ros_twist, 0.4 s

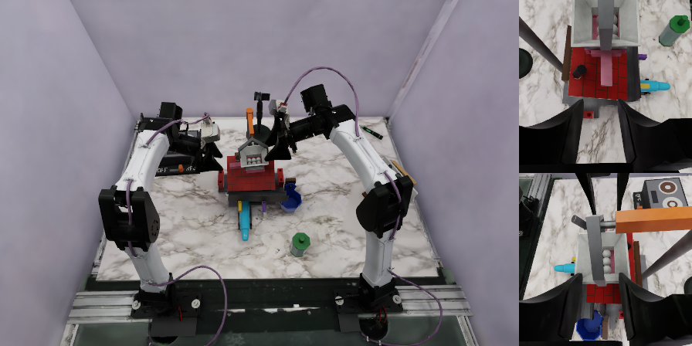R 380 0 278, -8 93 -37, 100 7 -6, 46. L 376 147 229, 7 -88 -47, -100 -8 0, 42. Camera -158 45 954, 56 -2 -83, -2 -100 2

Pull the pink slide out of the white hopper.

right_twist: {linear: {x: -0.001, y: 0.002, z: -0.001}, angular: {x: 0.01, y: 0.01, z: 0.01}}
right_gripper: {position: 0.047}
left_twist: {linear: {x: -0.001, y: 0.000, z: 0.000}, angular: {x: 0.00, y: -0.02, z: 0.00}}
left_gripper: {position: 0.043}
